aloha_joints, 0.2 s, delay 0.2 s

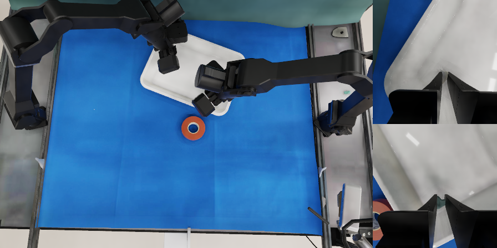R joints 39 106 68 -38 11 38, 92 -97 41, 23 19 -95, 66 -75 1, 12. L joints 17 124 88 -33 7 19, 235 38 25, 8 -36 -93, -98 -20 -1, 6. Camera -162 10 791, 20 -3 -98, 1 -100 3
[0.297, 2.163, 1.535, -0.579, 0.123, 0.325, 0.07, 0.686, 1.855, 1.182, -0.667, 0.197, 0.665, 0.14]

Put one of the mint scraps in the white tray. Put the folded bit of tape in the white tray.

[0.298, 2.172, 1.529, -0.565, 0.124, 0.326, 0.39, 0.687, 1.891, 1.140, -0.588, 0.198, 0.675, 0.49]
